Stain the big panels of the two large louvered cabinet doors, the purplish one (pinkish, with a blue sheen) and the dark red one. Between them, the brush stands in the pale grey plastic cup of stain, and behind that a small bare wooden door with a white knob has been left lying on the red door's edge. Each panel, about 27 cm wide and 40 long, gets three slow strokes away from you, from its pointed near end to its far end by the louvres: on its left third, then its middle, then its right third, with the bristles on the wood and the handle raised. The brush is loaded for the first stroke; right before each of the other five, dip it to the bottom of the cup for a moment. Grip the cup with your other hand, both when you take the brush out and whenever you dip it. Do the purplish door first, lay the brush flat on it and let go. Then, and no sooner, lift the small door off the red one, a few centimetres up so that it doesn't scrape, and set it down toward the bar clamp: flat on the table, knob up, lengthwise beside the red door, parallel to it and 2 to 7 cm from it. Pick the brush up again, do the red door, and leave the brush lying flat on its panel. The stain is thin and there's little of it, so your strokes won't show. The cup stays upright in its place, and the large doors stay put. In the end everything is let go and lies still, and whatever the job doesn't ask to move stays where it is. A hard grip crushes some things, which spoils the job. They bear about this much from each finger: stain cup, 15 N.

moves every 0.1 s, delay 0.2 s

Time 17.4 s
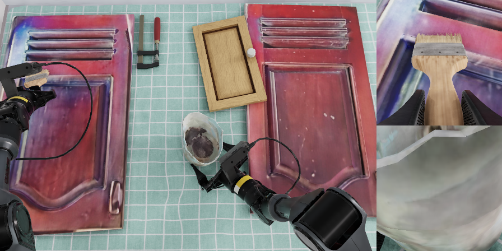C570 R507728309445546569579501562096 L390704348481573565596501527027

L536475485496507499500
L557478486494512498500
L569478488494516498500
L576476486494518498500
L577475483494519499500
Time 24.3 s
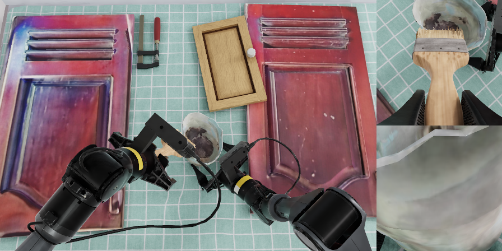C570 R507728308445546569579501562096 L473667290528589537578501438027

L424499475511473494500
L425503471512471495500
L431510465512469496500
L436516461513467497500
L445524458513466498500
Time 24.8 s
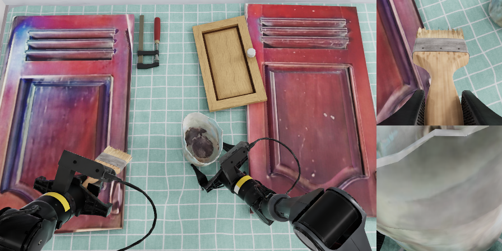C570 R507728308445546569579501562096 L440672278514585550596501471027

L451529457514466499500
L461531463514468499500
L475520477512476500500
L480523479512477502500
L484523485513480503500
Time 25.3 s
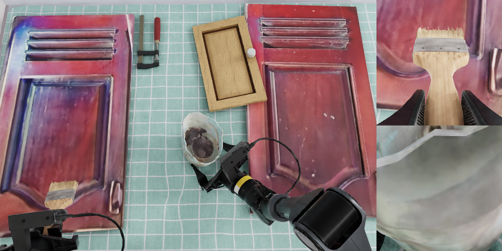C570 R507728308445546569579501562096 L419689259487580558598501519027

L482527488512479504500
L487522495504486501500
L492517501498492499500
L496504504
L496496506
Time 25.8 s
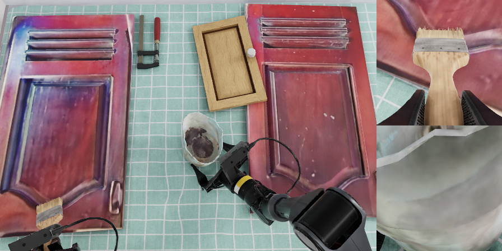C570 R507728308445546569579501562096 L414703253475580555591501541027

L498493506504500501500
L499493505504501501500
L499492505504500501500
L498492505504500502500
L498493504503500502500
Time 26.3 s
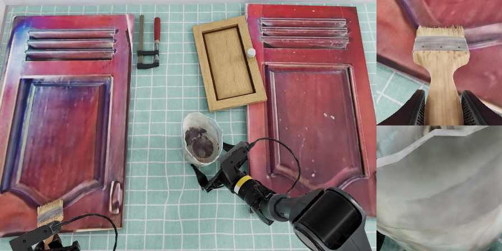C570 R507728308445546569579501562096 L414704253476581553591500541027

L498493504503500502500
L499494503
L500495503
L500496502
L500496501
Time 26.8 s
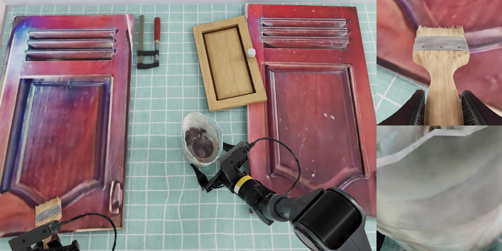C570 R507728308445546569579501562096 L413703254474580554591501542027

L500498500
hold
hold
hold
L495498511501500500509
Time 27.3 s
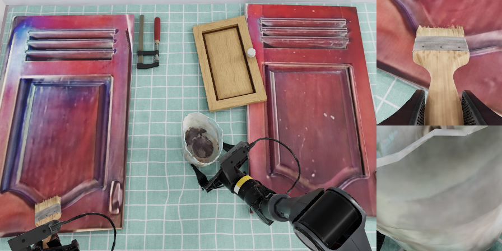C570 R507728308445546569579501562096 L413703254474579555591501541027

L491496522502501500500
L490497529501503500500
L493499529500505500500
L496501528499506500500
L498501527499506500500
L497501527499505500500
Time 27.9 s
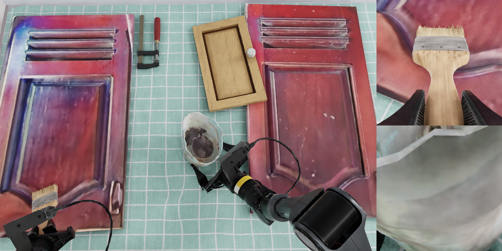C570 R507728308445546569579501562096 L411702264477579557593500538027

L496501526499504500500
L496502526499504500500
L498502526498505500500
L499502527498505500500
L499502527498505500500
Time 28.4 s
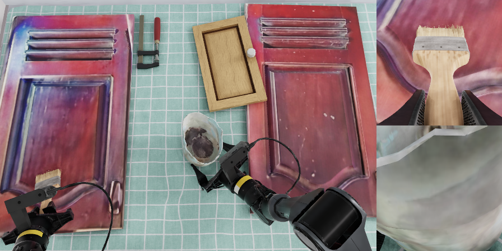C570 R507728308445546569579501562096 L410702274480580556594500533027

L499502526499504500500
L498502526499504500500
L499502526499504500500
L499502526498504500500
L500502526498504500500
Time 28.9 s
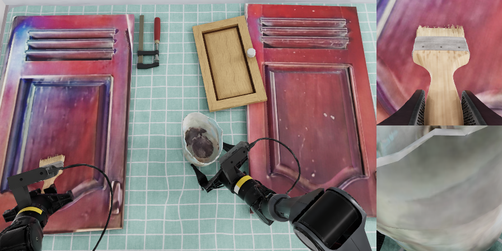C570 R507728308445546569579501562096 L409703285483581556596500528027

L500502526498504500500
L500502526499503500500
L500503525499503500500
L500503525499503500500
L499503525498503500500
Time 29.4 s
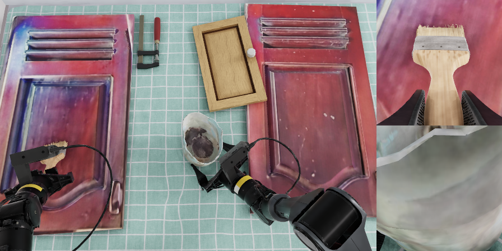C570 R507728308445546569579501562096 L409703295486583554597500525027

L500503525498503500500
L500503525498503500500
L501504525498503500500
L501504525498503500500
L501504525498503500500
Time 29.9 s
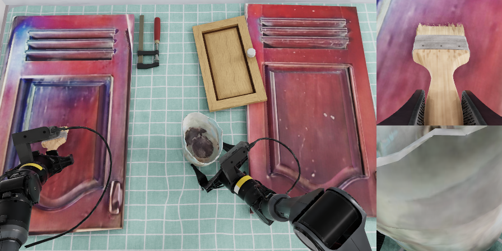C570 R507728308445546569579501562096 L408704306488583554597500522027

L501504524498503500500
L501504524498503500500
L501504524498503500500
L502504525498503500500
L502505524497503500500
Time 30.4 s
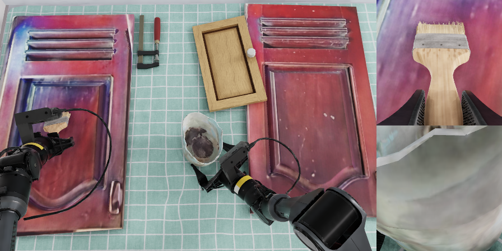C570 R507728308445546569579501562096 L407704317489584553598500520027

L502505524497503500500
L502505523497502500500
L503506522497502500500
L503506521497502500500
L502506521496502500500
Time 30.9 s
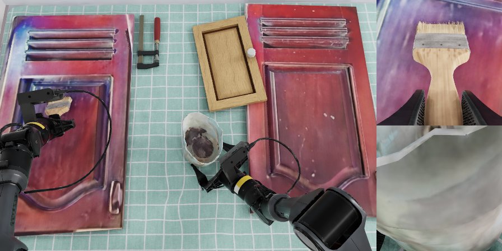C570 R507728308445546569579501562096 L407704329490584554598500518027

L501506521496502499500
L501506521496502499500
L502506521496502500500
L502505524498502500500
L502503526499502500500
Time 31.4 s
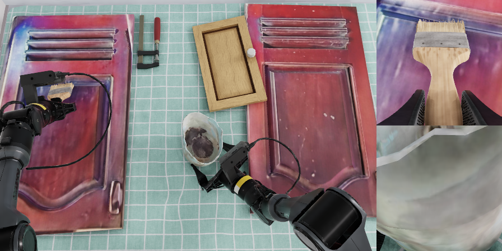C570 R507728308445546569579501562096 L407704339491584553599500516027

L502503517
L503504507
L503504499
L503505497
L503505497
